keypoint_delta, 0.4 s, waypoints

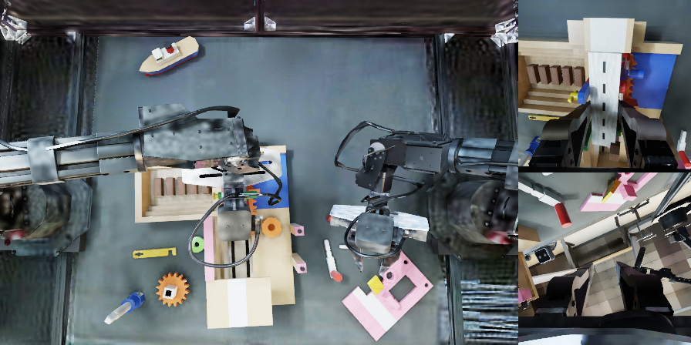R 202 557 -96, 0 41 -91, 91 -37 -16, 27. L -51 562 63, -11 99 -10, 99 11 7, 28. Camera 699, 0 99 12, 100 0 0

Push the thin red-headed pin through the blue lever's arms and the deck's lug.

R496506486557543524569550553 L500500500472497498528503502
